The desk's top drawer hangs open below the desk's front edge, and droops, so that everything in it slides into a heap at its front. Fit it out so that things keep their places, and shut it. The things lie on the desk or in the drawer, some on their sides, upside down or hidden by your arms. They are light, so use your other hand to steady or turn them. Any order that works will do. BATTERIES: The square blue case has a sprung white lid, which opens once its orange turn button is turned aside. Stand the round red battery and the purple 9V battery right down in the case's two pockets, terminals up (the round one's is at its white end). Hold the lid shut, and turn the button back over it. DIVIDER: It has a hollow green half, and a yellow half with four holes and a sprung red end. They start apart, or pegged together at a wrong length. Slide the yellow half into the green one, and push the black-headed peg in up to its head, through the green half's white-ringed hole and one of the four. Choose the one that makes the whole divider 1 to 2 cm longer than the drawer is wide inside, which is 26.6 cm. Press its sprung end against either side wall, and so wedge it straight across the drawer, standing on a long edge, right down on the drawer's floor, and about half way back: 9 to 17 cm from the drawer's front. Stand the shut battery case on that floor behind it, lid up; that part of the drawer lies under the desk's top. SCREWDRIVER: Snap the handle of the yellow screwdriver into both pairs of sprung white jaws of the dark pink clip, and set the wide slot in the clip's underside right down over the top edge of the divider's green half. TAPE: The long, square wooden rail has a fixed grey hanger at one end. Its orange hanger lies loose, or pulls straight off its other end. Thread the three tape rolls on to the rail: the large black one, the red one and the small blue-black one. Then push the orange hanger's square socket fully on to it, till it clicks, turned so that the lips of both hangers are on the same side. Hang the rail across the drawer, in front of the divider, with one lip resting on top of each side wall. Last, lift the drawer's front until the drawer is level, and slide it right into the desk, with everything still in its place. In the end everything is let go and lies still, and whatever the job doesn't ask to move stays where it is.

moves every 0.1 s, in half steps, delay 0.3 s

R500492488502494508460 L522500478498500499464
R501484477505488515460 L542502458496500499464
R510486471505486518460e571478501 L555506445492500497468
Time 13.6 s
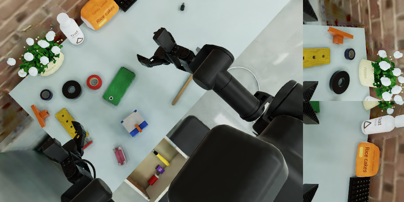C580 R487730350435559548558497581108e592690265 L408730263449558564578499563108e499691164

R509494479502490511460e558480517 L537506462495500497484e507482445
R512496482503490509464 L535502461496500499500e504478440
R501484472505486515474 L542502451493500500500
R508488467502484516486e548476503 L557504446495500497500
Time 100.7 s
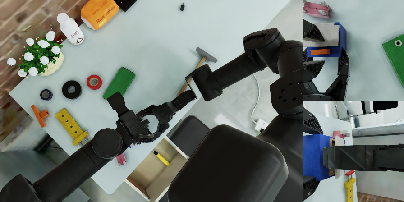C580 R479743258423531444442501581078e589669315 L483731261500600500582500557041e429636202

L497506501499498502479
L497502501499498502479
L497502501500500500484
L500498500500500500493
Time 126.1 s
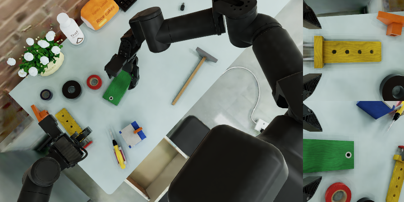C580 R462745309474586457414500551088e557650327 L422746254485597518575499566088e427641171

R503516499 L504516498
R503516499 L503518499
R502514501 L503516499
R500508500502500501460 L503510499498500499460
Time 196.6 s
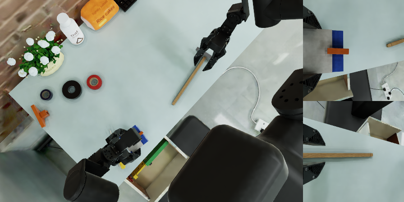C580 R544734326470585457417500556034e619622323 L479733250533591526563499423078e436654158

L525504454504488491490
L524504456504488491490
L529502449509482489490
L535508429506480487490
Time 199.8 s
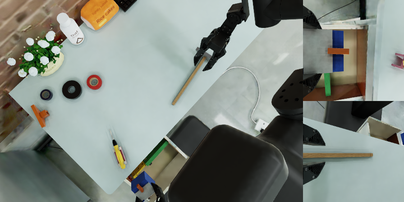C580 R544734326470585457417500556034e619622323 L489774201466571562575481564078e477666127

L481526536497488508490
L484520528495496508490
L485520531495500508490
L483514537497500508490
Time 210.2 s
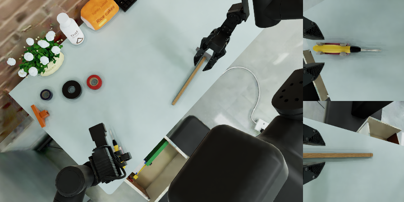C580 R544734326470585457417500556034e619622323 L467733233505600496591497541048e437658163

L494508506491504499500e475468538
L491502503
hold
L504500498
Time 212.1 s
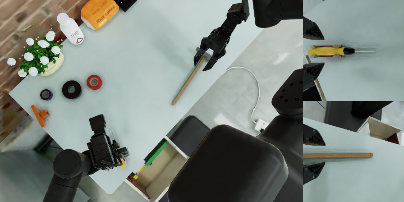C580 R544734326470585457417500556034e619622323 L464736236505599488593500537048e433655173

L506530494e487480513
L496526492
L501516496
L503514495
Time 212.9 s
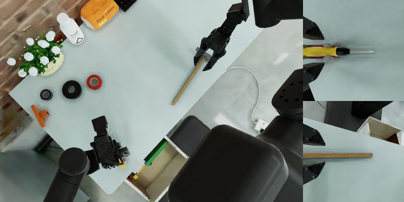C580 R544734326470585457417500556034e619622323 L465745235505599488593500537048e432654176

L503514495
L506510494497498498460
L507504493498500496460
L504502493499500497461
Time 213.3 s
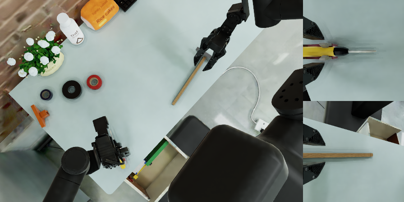C580 R544734326470585457417500556034e619622323 L464748235504599488593500537048e432653177

L503502495498500499471
L503502495498500499471
L503502495498500499471
L503502495
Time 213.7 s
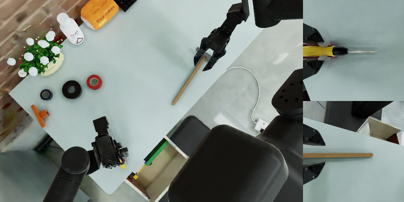C580 R544734326470585457417500556034e619622323 L465748235505599488593500537030e432653177

L503502495
L503502495
L504502493
L503502495
L503502495
L503502495
L503502495
L503502495
L503502495
L503502495
L502502497
L502502497
L502502497
L502502497
L506470494503492499490
L508438491504482498490
L511442491507472500490
L513462487510466499490
L524480475508464498490
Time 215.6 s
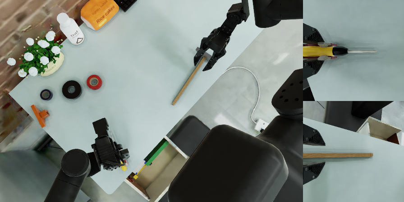C580 R544734326470585457417500556034e619622323 L466745233507599487591499541030e432652174

L524486478508462498490e508478436
L527488477509462497490e509476439
L523488472507464497490
L525490473507464497490
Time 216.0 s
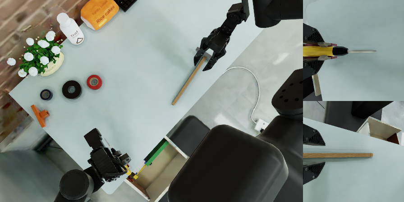C580 R544734326470585457417500556034e619622323 L470739229510599494578496563030e433649160

L528492475508462498490
L529494471507462497490
L533496469508464496490
L531500470507464497490
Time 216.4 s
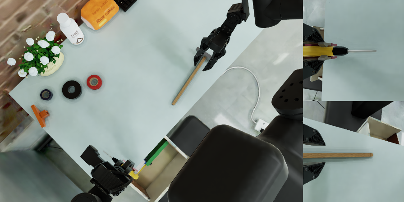C580 R544734326470585457417500556034e619622323 L474737224512599503557491582030e435644148

L535502468507462497490
L537504469507464497490
L540508464505464496490
L541512467505462496490
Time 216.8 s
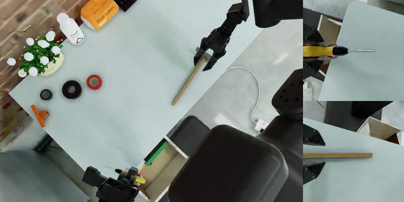C580 R544734326470585457417500556034e619622323 L480737218512599511532485593030e440641139

L542516465505462496490
L541526470507464497490
L541534474507464497490
L535548483507462497490
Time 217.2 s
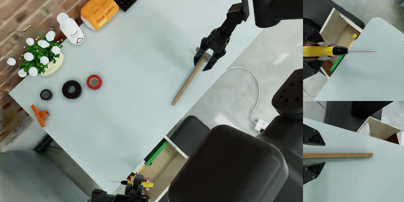C580 R544734326470585457417500556034e619622323 L486740211509598519505481598030e445642133

L533556490506462499490
L523564501507466500490e547566505
L519568510507470500490e550560504
L505556511506476502490
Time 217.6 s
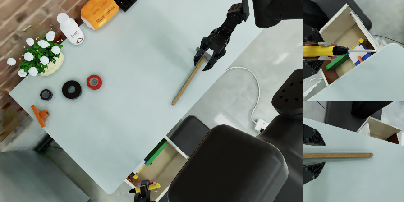C580 R544734326470585457417500556034e619622323 L493748207504597525478476595030e451650132

L505556518506478502490
L499564523507476504490
L500568529508474503490
L498540518505484503490
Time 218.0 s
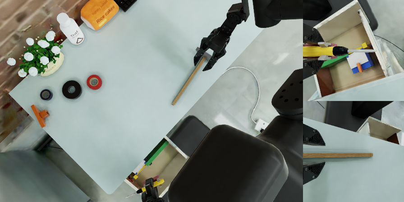C580 R544734326470585457417500556034e619622323 L497761208499596530460472587030e459662133

L499536523505486503490
L505548537507480504490
L510558543508476503490
L505538529506484502490
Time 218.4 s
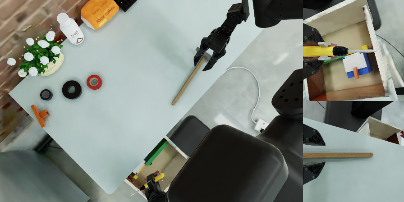C580 R544734326470585457417500556034e619622323 L499772211493594532449469580030e467670136

L509528534503488502490
L515530553505488503490
L526532565508486503490e571540537
L510520540505490503490e551524521
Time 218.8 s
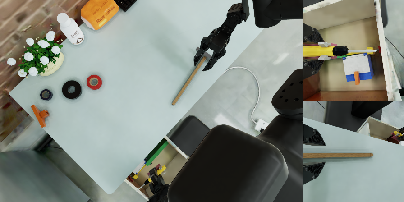C580 R544734326470585457417500556034e619622323 L501781217488593534440466572030e477678140

L514520538503490502490
L511524548502492504490
L517520554503492502490
L506516542503492502490
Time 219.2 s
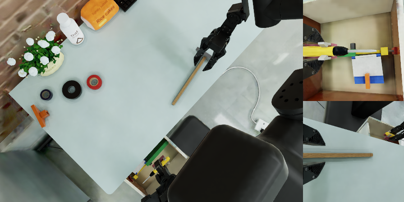C580 R544734326470585457417500556034e619622323 L506787226484592536435463566030e487684146

L496520531
L491522521
L487520516
L486514517
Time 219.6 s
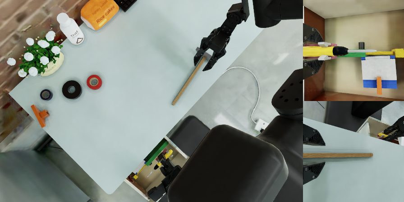C580 R544734326470585457417500556034e619622323 L511792233483591537432462563030e494688153

L486510517
L486510515
L487510516
L489510517
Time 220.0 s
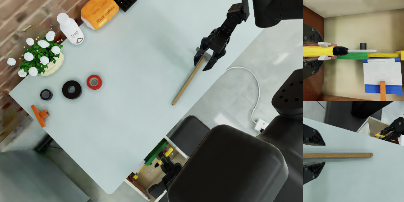C580 R544734326470585457417500556034e619622323 L511796235483591537432462563030e496689155

L487506516
L488502511
L488498511
L489496509
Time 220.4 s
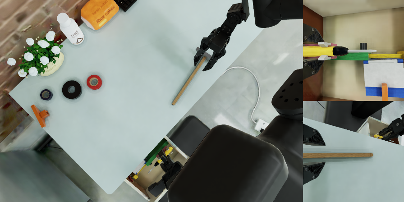C580 R544734326470585457417500556034e619622323 L511798236482591536432462563030e496689157

L489496509
L489496509
L489496509
L489496509
L490498508
L495498504
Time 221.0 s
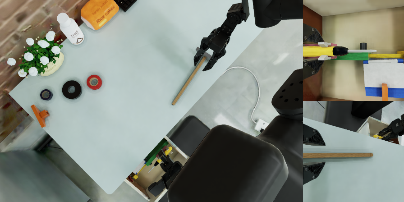C580 R544734326470585457417500556034e619622323 L511799236482591537432462563030e497689157

hold
hold
hold
L495504504
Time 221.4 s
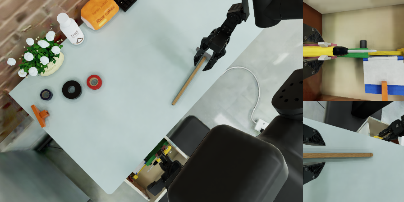C580 R544734326470585457417500556034e619622323 L510798237482591537432461562030e496689158

L491510506501500503490
L490512508
L494510506
L495506504
L496502502
hold
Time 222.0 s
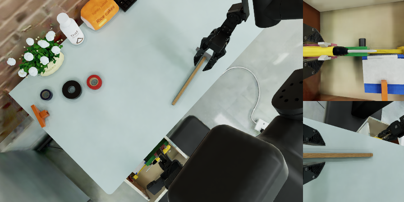C580 R544734326470585457417500556034e619622323 L508800238481591537432460562030e497690159

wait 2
L499504502502500501507
L498508503
L496512502
L498512503
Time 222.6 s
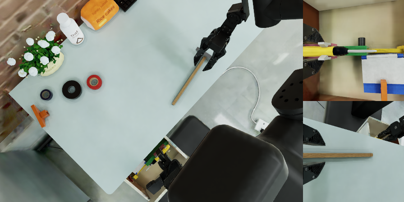C580 R544734326470585457417500556034e619622323 L508800238480591538433460562030e496690159

L494514506
L494514506
L493512503
L495512504
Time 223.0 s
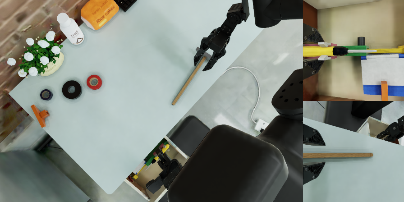C580 R544734326470585457417500556034e619622323 L507802239480590538433459562030e497690160

L495512504
L494512506
L496508502
L499504502
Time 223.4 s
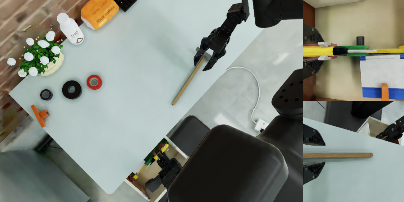C580 R544734326470585457417500556034e619622323 L507805239480590538433459562030e497691162

hold
hold
hold
hold
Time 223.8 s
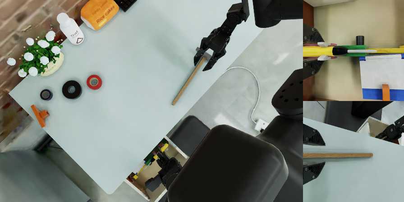C580 R544734326470585457417500556034e619622323 L506806240480590538433459562030e497691163

hold
L497500501500500500518
L497500501500500500518
L500500500500500500514
L500502500500500500506
hold
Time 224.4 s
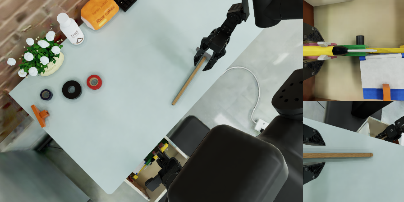C580 R544734326470585457417500556034e619622323 L506806240480590538433459562037e497691163

hold
hold
hold
hold
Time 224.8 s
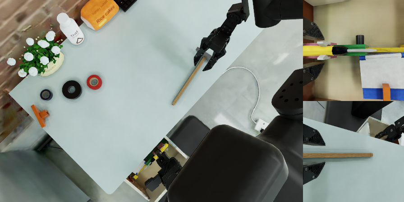C580 R544734326470585457417500556034e619622323 L506806240480590538433459562047e497691162

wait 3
L509470489
L519442482
L536428478503512495500
L541426481506522494500
L534434484511530495533
L538440494514536493533e449472450
L529446493515538495524e446470455
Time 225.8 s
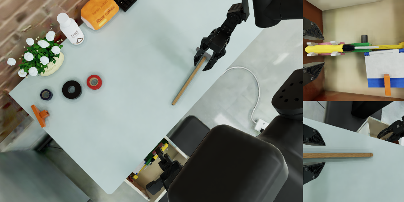C580 R544734326470585457417500556034e619622323 L509795238482590541436458564047e494688156

L531448489513536494509
L533448490513538494500
L526446493515538495500
L523446494515538495500
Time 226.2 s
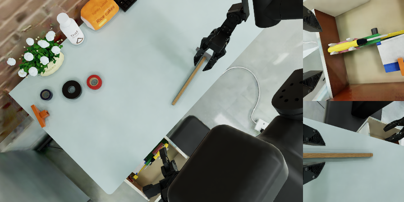C580 R544734326470585457417500556034e619622323 L516783236497585552451454574079e483683146

L519444496516536498500
L513438502517536499500
L511436502519536500500
L497430508521534504500e457458481
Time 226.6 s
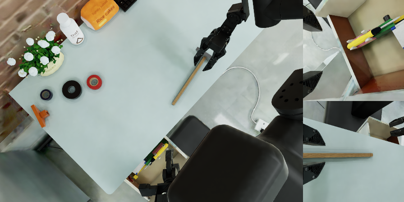C580 R544734326470585457417500556034e619622323 L522772236515579559470446579080e471676142

L493426510521532504500e460456481
L481422518524528507500
L469416525527526510500
L454414534529522514500
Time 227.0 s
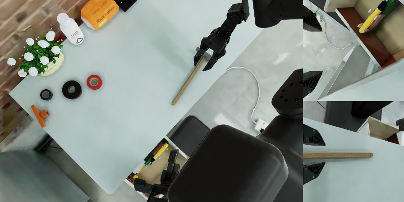C580 R544734326470585457417500556034e619622323 L524758237531570564491435575080e461668139

L444410542531520515500
L430422552525518521500
L419432562520516525500
L424456560508510524500
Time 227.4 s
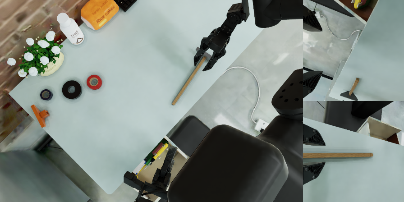C580 R544734326470585457417500556034e619622323 L518741242539559571509422561080e452658137

L433478554500504522500
L444484552500502519500e493510517
L462488535500502514500e498510511
L461498534496498514500
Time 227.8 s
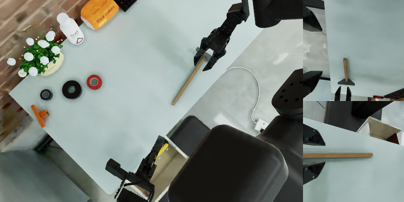C580 R544734326470585457417500556034e619622323 L503731253536559572527419552080e446653138

L455508540489498517500
L443504554490498519500
L460502539496498514500
L461504537493498514500
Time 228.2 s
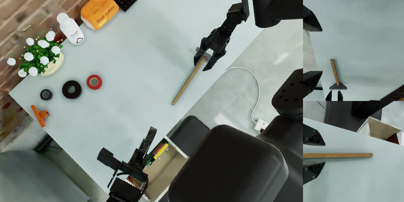C580 R544734326470585457417500556034e619622323 L494730260530565570536425555080e445655142

L452514540488498518500
L443506554490496519500
L459506537493496514500
L461504537493498514500
